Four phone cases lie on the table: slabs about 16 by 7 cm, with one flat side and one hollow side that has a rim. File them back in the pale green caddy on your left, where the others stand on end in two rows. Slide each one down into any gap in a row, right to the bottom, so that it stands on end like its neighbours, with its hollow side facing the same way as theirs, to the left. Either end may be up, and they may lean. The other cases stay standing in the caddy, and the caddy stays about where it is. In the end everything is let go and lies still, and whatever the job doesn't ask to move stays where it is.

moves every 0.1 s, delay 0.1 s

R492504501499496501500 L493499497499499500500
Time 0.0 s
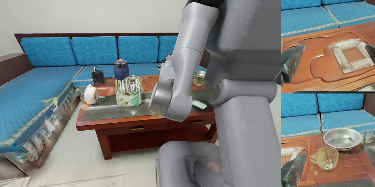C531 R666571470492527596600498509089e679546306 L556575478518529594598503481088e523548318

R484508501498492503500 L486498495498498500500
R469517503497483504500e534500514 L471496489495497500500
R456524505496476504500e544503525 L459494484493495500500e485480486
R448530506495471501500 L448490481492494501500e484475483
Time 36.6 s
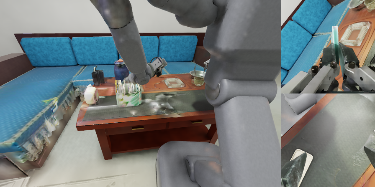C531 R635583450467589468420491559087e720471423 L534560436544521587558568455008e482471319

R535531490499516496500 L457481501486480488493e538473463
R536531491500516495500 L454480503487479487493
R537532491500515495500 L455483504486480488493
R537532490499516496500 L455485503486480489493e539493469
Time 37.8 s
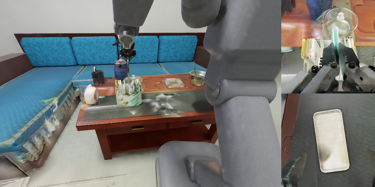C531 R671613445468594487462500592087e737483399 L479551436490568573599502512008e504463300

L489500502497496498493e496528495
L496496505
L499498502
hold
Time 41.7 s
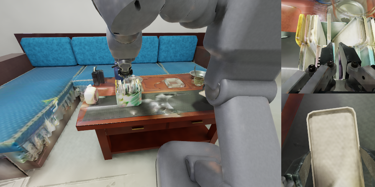C531 R633617443468592479442499582073e722494421 L473579437488571570599500517016e494487304

R483492503500497501490e494504506 L501461507500501500540
R489494502 L501474504500501500540
R495498501 L500488501500500500528
L500496500500500500516e499492501
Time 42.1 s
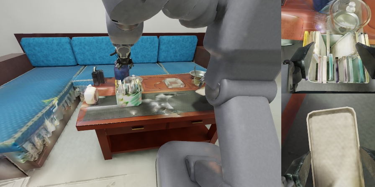C531 R626614444468592478439498579073e719495424 L473565440488571570599500516069e496484302

L501500499500500500505e498492501
hold
hold
hold
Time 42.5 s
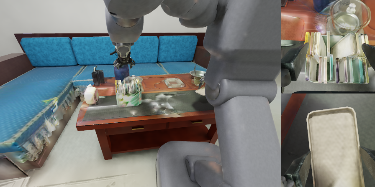C531 R626614444468592478439498579073e719495425 L473565439488570570599500517079e496482302

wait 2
R496497500500499501490 L507503501503502505500
R493495501500497501490 L513505503507505509500
R487489502500495502490 L530512503512510516500
R482484504501493502490 L539516505518513524500
R475477506501491503490 L554521504518516525500e503523498
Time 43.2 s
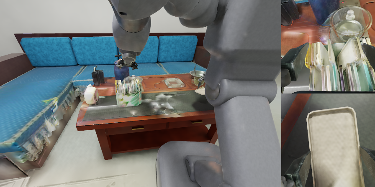C531 R623612443467591475435498576073e717495426 L478566442481556581597523507079e498484301

R470473506500489504490 L556523502517517525500e499534503
R467471508501487504490 L555521502516519527460
R467471509501487504490 L555524501513521529460
R466470508501487505490e479499517 L556522499511523529460
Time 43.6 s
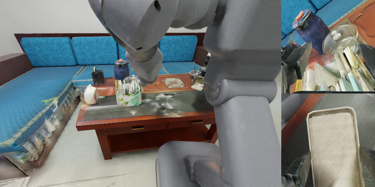C531 R611602443468589469424495565073e710492433 L500572445488527595578562492061e497494302

R466470509501488504490e478500516 L555519497509524528476
R465471508501488504490 L557516495508526527487
R466472506500488504490 L557514493507528526495
R473476507501490504490 L558511490505531524500
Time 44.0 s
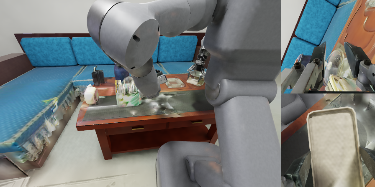C531 R598590444469587462414491550073e700492439 L524578444517515597539590480028e492502309

R477481507501492503490 L560507488504533522500
R485487505500495502490 L561503484504535518500e471489535
R489490504501497501490 L562499480504537515500e471489541
R496495504 L561496478505538510500
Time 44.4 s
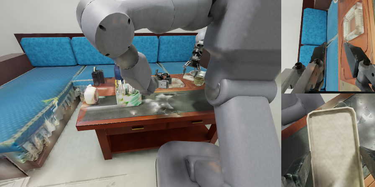C531 R590584445470586459410487541073e693490443 L550580439557521580499597476028e480500322

R498497502 L561492476505539505500
R500499502 L553494483504532502500
R501499502 L546497490503525501500
R501499502 L537502499501513501500
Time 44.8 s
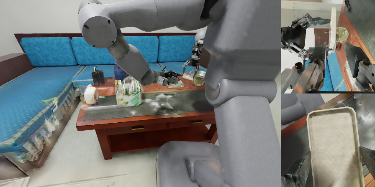C531 R589583445470586459409487540073e692490443 L574578431587522544482597487028e470500342

R501499502e498492501 L530504508501505500500
Re498492502 L522502506
L514501506
L506502504
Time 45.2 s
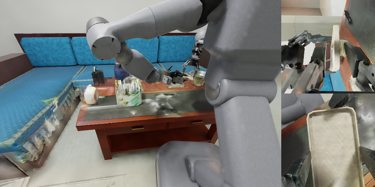C531 R589583446470586460409487540073e692488443 L585579433590522537481598489028e471509347

L502501502
hold
hold
hold
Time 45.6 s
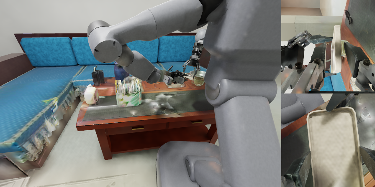C531 R589583446470586460409487540073e692488443 L586580434590522537481598489028e472511347

hold
L501502500500500500491
L503504500500500500491
L502503500500500500475
L500500500500500500479
